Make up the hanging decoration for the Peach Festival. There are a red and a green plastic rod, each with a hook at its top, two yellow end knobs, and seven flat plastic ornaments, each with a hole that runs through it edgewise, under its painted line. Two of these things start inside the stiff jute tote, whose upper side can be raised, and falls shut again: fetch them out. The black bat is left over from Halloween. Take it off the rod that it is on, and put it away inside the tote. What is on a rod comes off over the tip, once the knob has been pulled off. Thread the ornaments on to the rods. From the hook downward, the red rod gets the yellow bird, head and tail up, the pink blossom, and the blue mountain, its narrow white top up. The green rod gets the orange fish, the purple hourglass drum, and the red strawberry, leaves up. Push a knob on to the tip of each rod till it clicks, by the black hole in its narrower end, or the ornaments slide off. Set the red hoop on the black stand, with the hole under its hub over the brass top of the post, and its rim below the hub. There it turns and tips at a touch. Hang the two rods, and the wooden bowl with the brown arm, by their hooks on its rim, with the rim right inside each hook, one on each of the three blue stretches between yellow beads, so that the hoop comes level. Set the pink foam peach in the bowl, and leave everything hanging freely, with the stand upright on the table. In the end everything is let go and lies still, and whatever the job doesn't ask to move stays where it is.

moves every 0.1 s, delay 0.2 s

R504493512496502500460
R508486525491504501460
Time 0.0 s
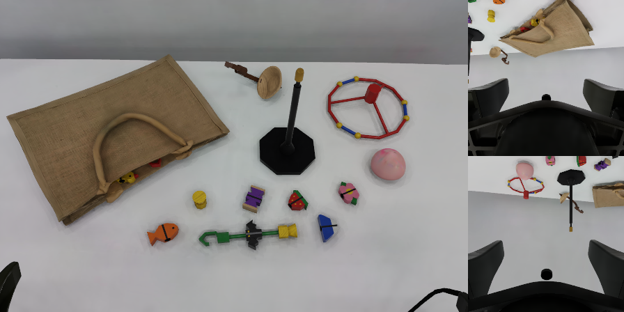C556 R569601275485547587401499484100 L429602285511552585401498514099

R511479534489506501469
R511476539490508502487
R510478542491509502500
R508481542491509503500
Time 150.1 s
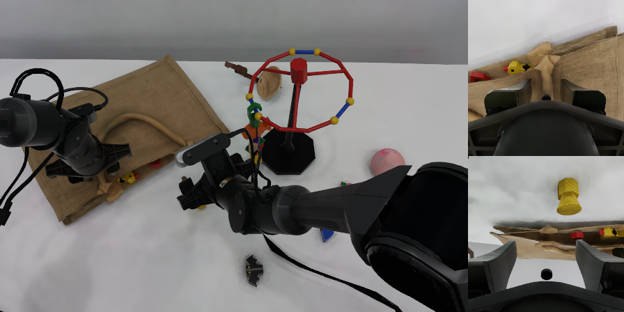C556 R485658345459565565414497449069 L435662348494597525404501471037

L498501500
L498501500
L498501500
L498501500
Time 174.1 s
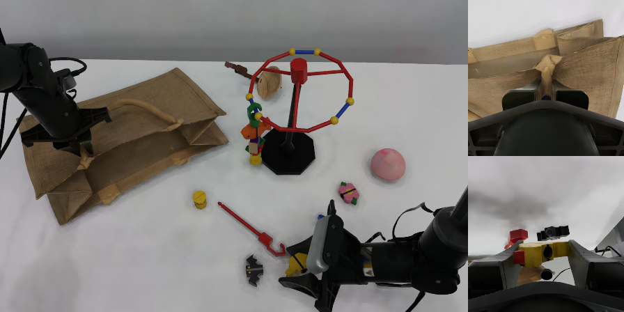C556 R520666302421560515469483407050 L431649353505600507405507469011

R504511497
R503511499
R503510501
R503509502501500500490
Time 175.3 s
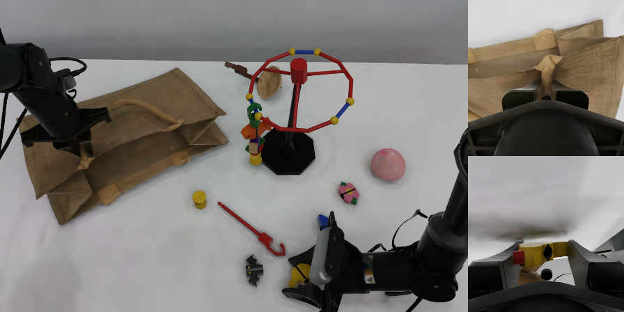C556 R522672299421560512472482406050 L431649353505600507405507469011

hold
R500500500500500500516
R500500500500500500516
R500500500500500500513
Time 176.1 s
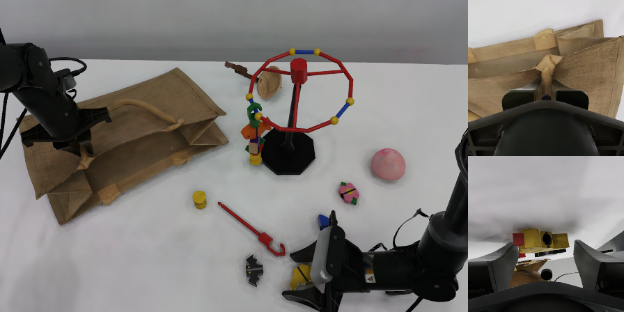C556 R522672300421560513471483406064 L431649353505600507405507469011

R504470497501495498500
R492470497503489495500
R481478494503484492500
R483490493502487493500
R482494496502487493500
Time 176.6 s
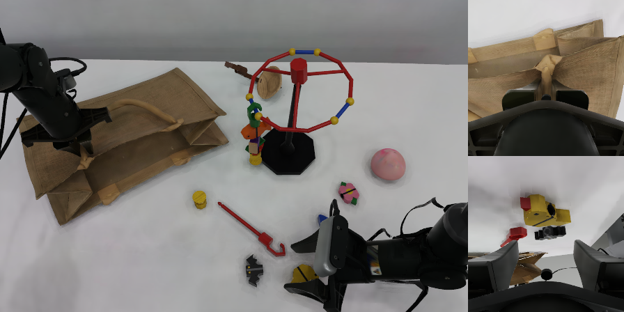C556 R522665301421560512475486404064 L431649353505600507405507469011

R483496499503487492500
R482496500503487492500
R488497499503491493500
R491499499502493494500
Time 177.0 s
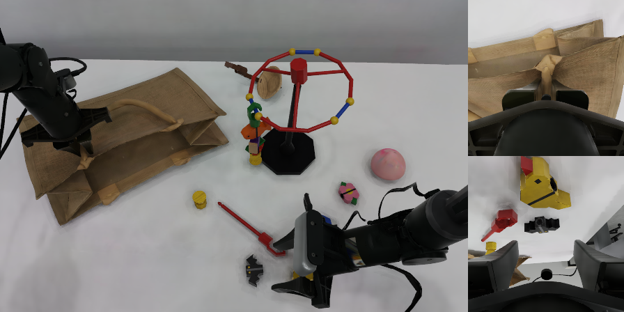C556 R516663301425566502489490401064 L431649353505600507405507469011

R492499500502494494500
R491499502503494494500
R492498502503494494500
R492498502503494495500
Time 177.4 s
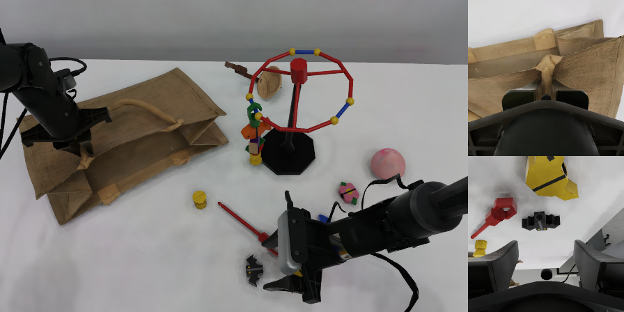C556 R511662302429570496498493400064 L431649353505600507405507469011

R492498502503494495500
R493498502503495495500
R496499501502497496500
R499499501502499497500
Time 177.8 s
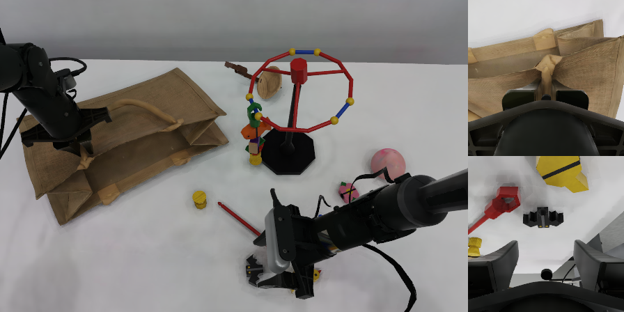C556 R509662302432573493505495400064 L431649353505600507405507469011

hold
R500498501
R500498501
hold
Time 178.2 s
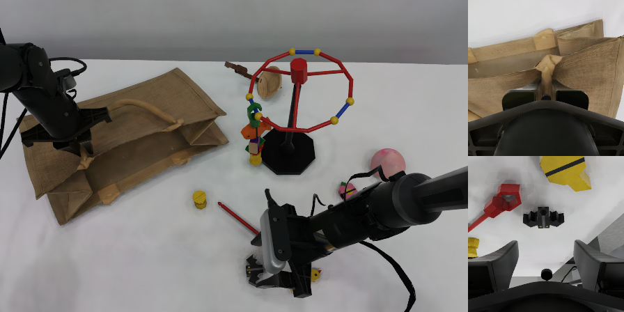C556 R508662303434575492507495400064 L431649353505600507405507469011

hold
hold
hold
hold
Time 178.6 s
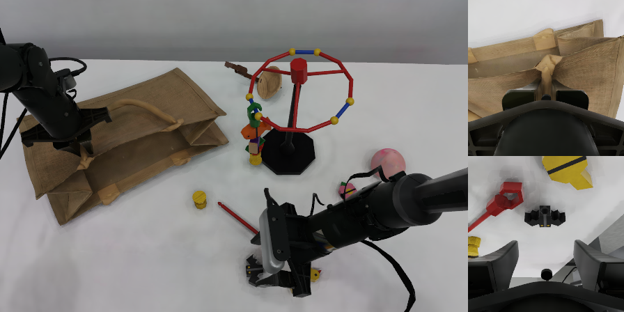C556 R508662303435575493507496400064 L431649353505600507405507469011

hold
R497510500
R496518500500499501500
R495523500
R496520501
R495517501
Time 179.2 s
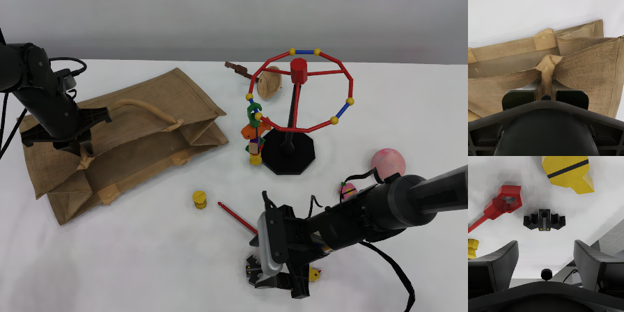C556 R507665303435576492508497400064 L431649353505600507405507469011

R495514501
R496513500
R496512499
R496511499
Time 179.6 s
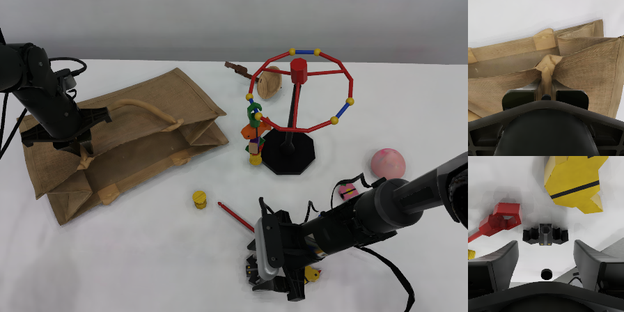C556 R506670303435576492508497400064 L431649353505600507405507469011

R496511499
R496511499
R497508499
R498504499
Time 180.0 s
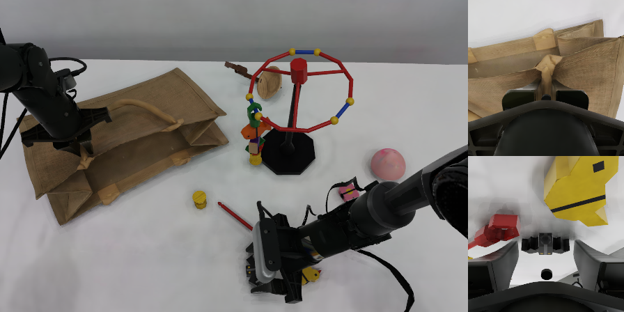C556 R506673303436576492508497400064 L431649353505600507405507469011

R498502499
R498502499
R498502499
R498501499
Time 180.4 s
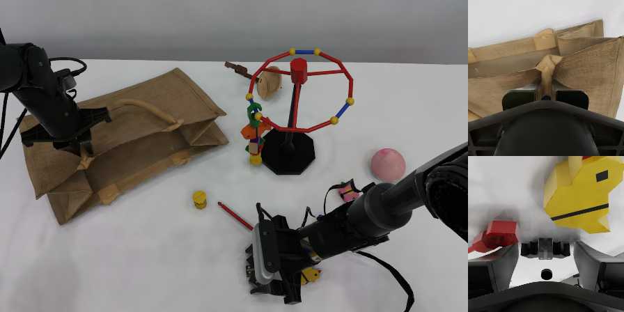C556 R506674303436576493508497400064 L431649353505600507405507469011

R498501499
hold
R499501500499500500460
R500500500500499500460
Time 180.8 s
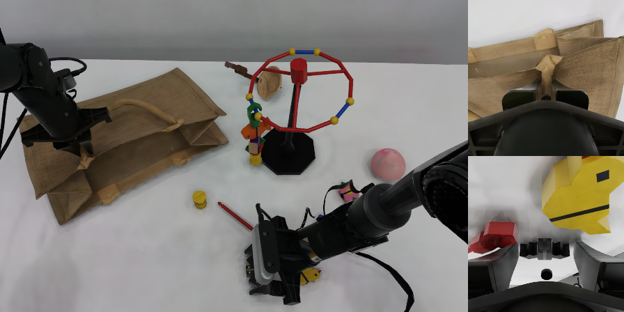C556 R505674302435575492508497400064 L431649353505600507405507469011

R500500500500500500460
R501500499500499500460
R501500499499500500460
hold
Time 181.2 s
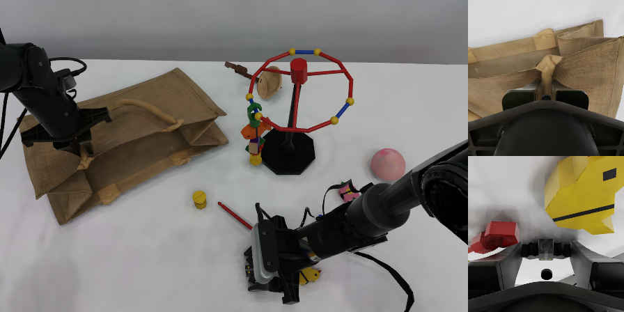C556 R505674303434575492508497400054 L431649353505600507405507469011

R503487500
R505474502500501500490
R497468512502508502490
R490470520503515504490
R483477527504520506490
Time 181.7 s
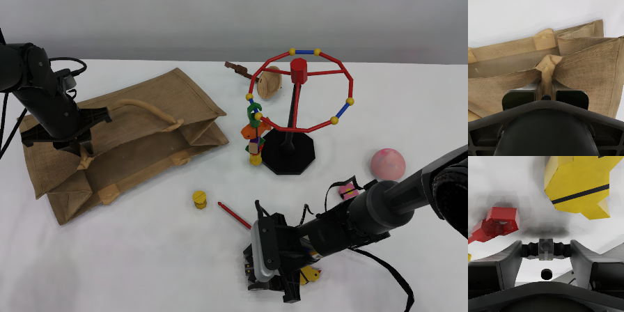C556 R504670303434574492509497400054 L431649353505600507405507469011

R478480530504522507490
R484486523503517505490
R482486527504517505490
R478484532504519506490
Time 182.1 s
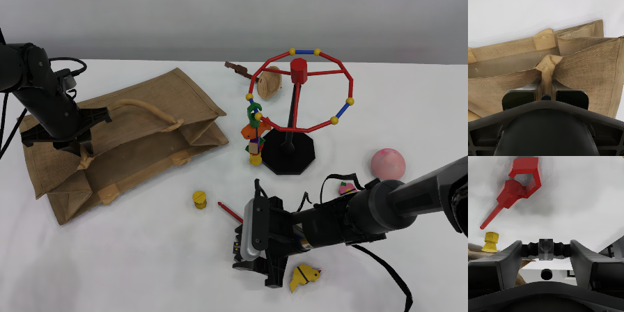C556 R499663310429570507489499401054 L431649353505600507405507469011

R483486527504515505490
R482488528503516505490
R480491531503518505490
R484494526502515503490
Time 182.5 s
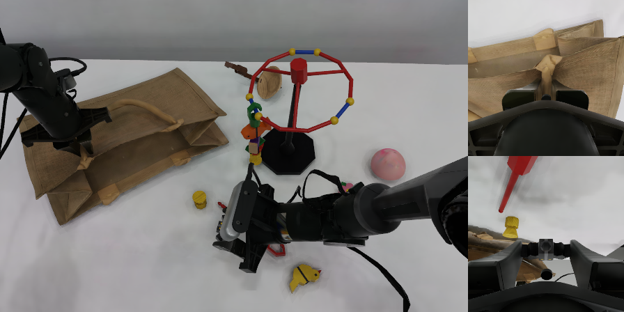C556 R493659318427565522472502404054 L431649353505600507405507469011

R482494528502517504490
R479494530502518504490
R483496526501515503490
R481496527501516504490
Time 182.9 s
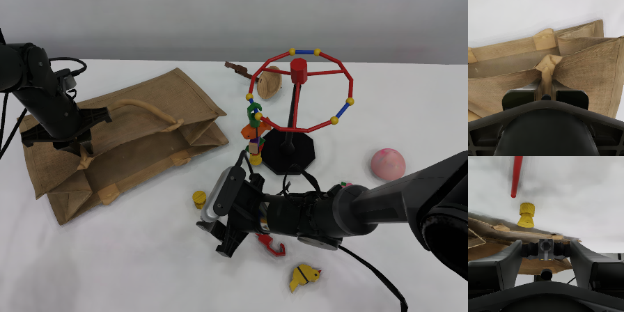C556 R487657325429561534459503409054 L431649353505600507405507469011

R478497528501518504490
R482498526501516503490
R478500525500516504490
R475502527500517504490
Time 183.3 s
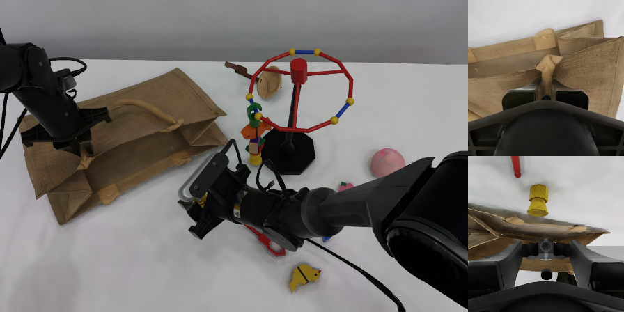C556 R479656336434556550441502420054 L431649353505600507405507469011

R478502524500515504490
R476503523500516504490
R473505524501517505490
R477504521501515504490
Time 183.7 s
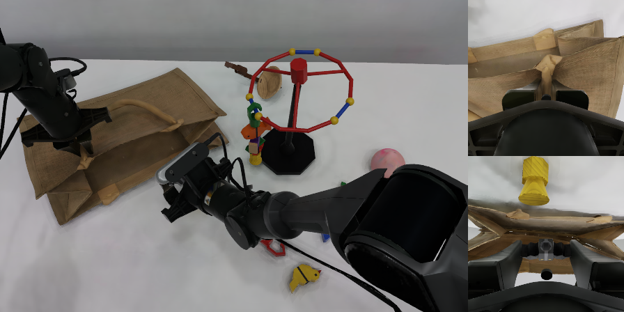C556 R471657344441552562428500431054 L431649353505600507405507469011

R480506520500512503490
R481505523500509503490
R482505528501506502490
R483507529500503501490
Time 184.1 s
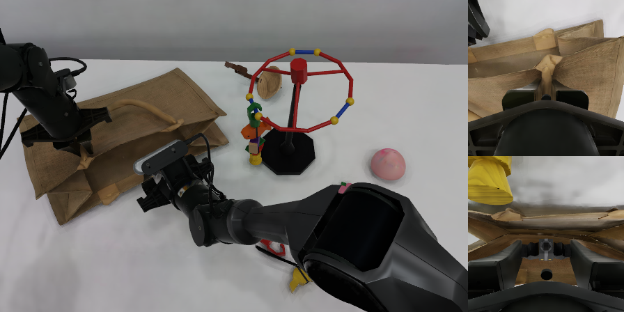C556 R464660349448550570419498442054 L431649353505600507405507469011

R484508529
R486508530
R487508528
R488508526
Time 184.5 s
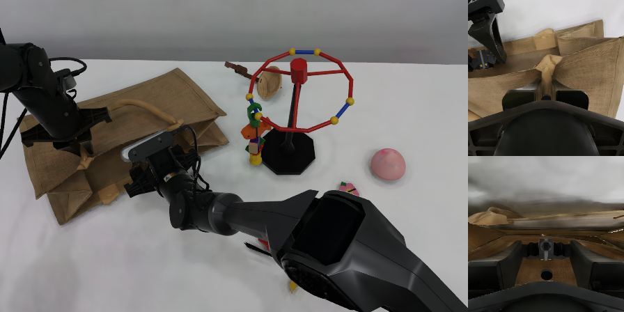C556 R456664359451547573416497446054 L431649353505600507405507469011

R489509522
R490509520
R494505513499500500514
R497500507499499500514
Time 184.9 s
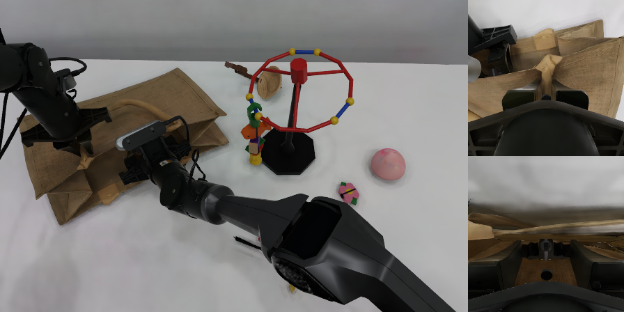C556 R452668367452547574416497446054 L431649353505600507405507469011

R499497504499499500511
R499495503
R499495503
R499496503
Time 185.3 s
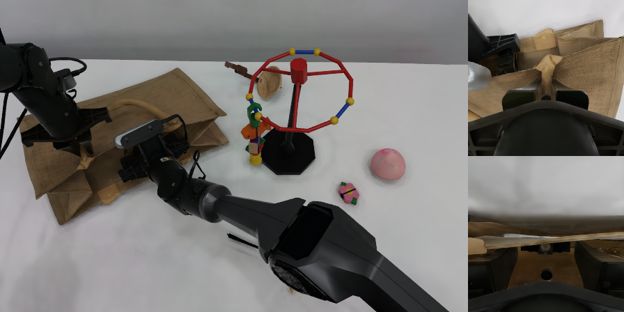C556 R451669369452548574415498447066 L431649353505600507405507469011

R499496502
R504492494
R508489486
R512486479
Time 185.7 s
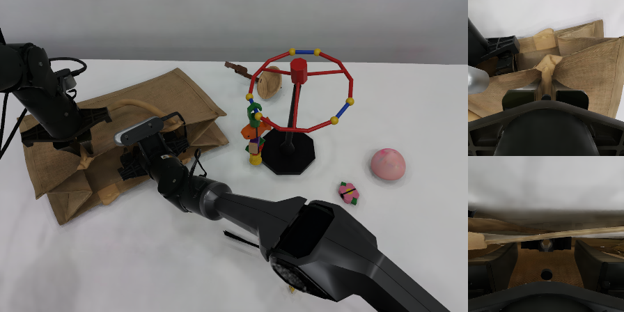C556 R451669370452549573416497446066 L431649353505600507405507469011

R513481475
R514481473
R512483473503500502500
R509485476503500502500
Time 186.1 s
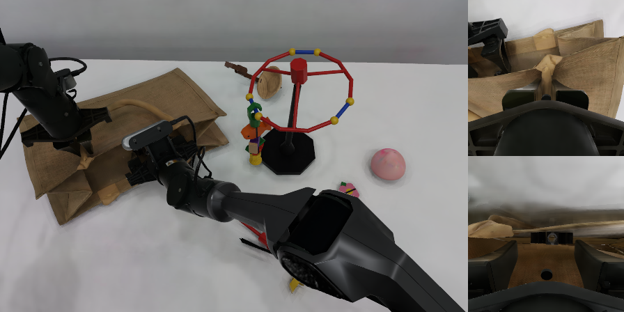C556 R457666364453551572415497447066 L431649353505600507405507469011

R505489484
R504489487
R504489487
R504490487
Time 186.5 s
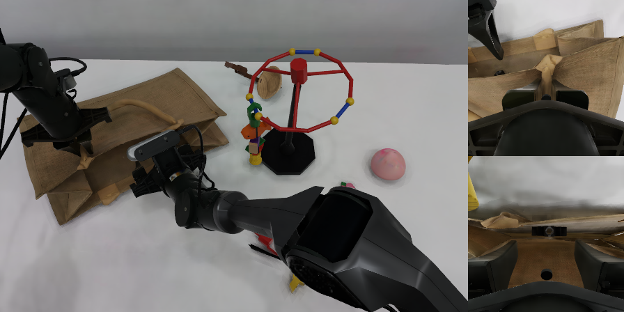C556 R460664357452550573415497447066 L431649353505600507405507469011

R503490489
R502491490
R502491489
R502491489
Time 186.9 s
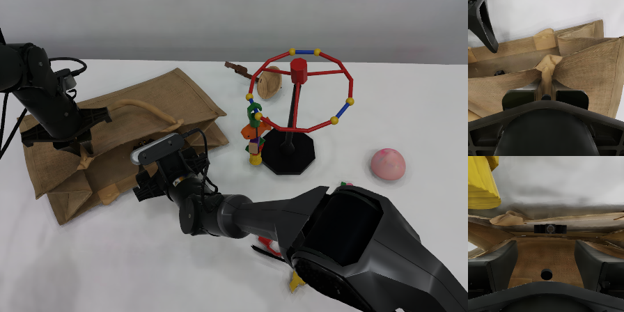C556 R462662355453550573415497447066 L431649353505600507405507469011

R501491490
R500492493
R499493495
R498494496
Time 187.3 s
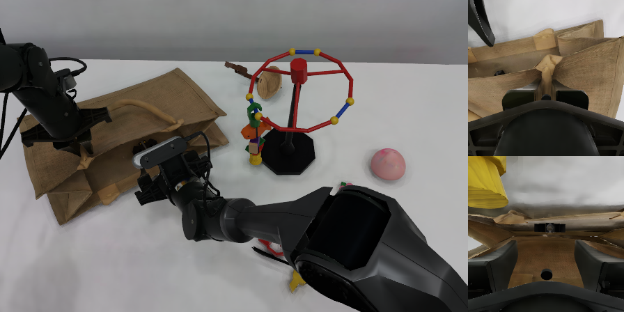C556 R463661353453550573415497447066 L431649353505600507405507469011

R498494496
R498494496
R498495497
R499497498
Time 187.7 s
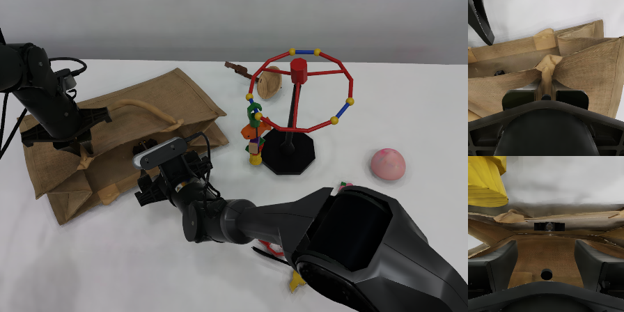C556 R464661352453549573415497447066 L431649353505600507405507469011

hold
hold
hold
hold
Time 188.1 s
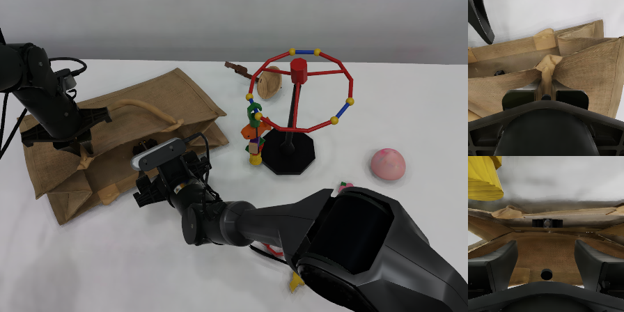C556 R463660352452548574415497447066 L431649353505600507405507469011

R505486503496496499460 L502504498502500501490
R510473506492492499460 L504509496504501502490
R512467507489490499460 L505511496505501503490
R521466506489491497471 L505510497506500504490
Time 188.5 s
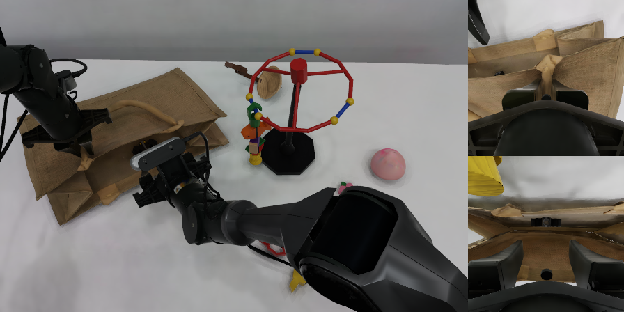C556 R463658351450549571417496445044 L432650352505600507405507469011

R526470499489491494484 L504509498507500504490
R528474494490490493500 L503510498507500504490
R528475489491489492500 L502511498507500504490
R530476487491489493500 L502511499507500504490
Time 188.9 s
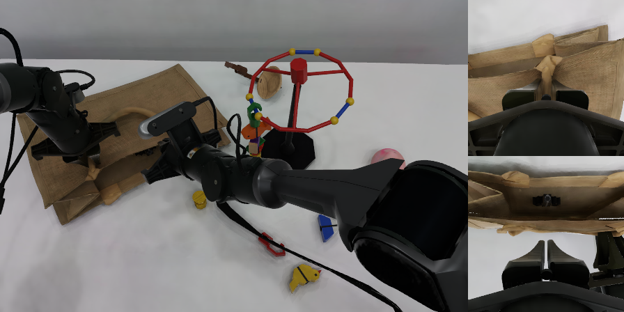C556 R468644352444557560423491437002 L434654350502599512405506470011

R530476486492489493500 L502511499507501504490
R532477484493489494500 L501511499507501505490
R532478483493490494500 L501511499507501505490
R531480484493491495500 L501511499507501505490
